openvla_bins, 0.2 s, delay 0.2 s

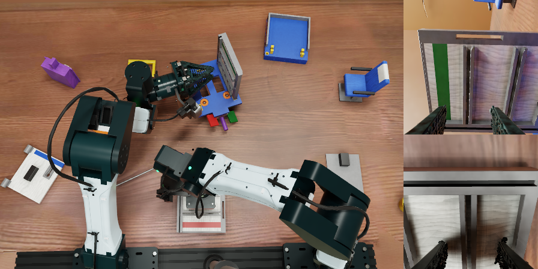R -4 148 871, -1 34 94, 0 -94 34, 36. L 19 -153 861, 95 -30 11, -1 34 94, 31. Camera 899, 0 -33 -95

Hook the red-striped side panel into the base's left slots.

127 128 128 128 127 128 77 128 128 128 128 128 128 90
